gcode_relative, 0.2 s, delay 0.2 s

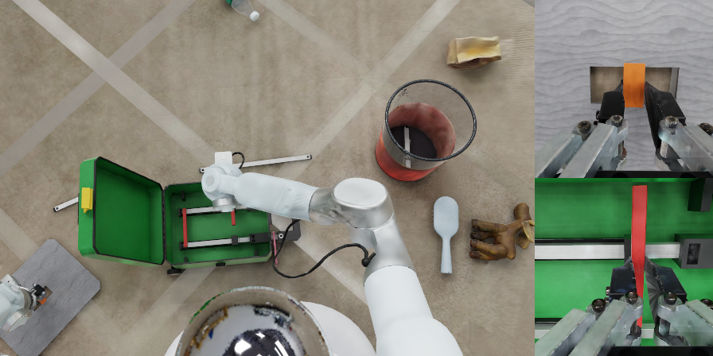R 463 54 61, 9 -1 -100, -2 -100 1, 9. L 257 617 13, 12 12 -99, 69 -72 0, 16. Camera 99 -10 1425, 30 -3 -95, -10 -99 0

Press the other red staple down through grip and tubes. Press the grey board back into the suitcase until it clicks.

T1 G91 G1 X-15.7 Y-27.2 Z38.1 A0.0 B0.0 C0.0 S0.0
T2 G91 G1 X-0.5 Y0.4 Z28.6 A0.1 B0.2 C0.0 S0.0
